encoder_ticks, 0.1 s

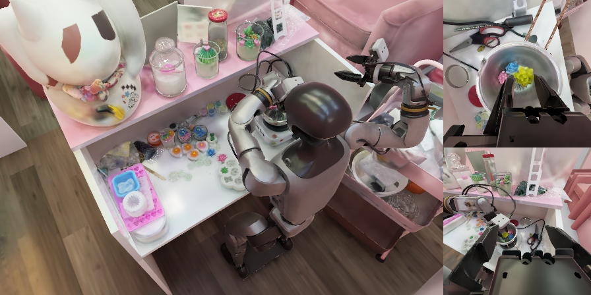R joints 40 -62 -106 -23 82 74 49, 165 -280 331, 88 36 -31, 36 -93 -5, 82. L joints -98 0 -64 26 -26 62 -61, 249 -156 140, -5 -42 -91, -96 26 -7, 32. Camera -235 423 1005, 45 -30 -84, -55 -84 1
2503,1345,841,1786,2985,2890,2605,82,928,2051,1321,2344,1758,2752,1353,32

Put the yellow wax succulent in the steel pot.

2503,1345,841,1786,2985,2890,2605,82,950,2047,1314,2337,1763,2750,1373,0
